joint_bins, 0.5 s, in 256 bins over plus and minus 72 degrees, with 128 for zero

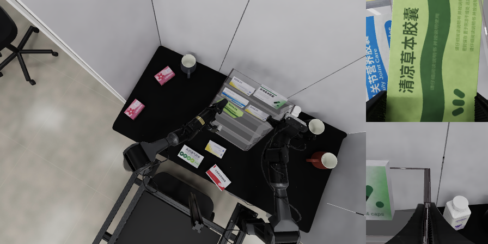R joints 29 97 -93 -51 43 59, 477 -159 313, 90 -8 -42, -9 -100 0, 2. L joints -31 92 -49 -16 -32 115, 431 99 206, 92 -36 -15, -7 23 -97, 71. Camera 136 145 1065, 15 8 -98, 47 -88 0

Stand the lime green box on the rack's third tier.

128 128 128 128 128 128 0 126 121 133 124 129 133 206
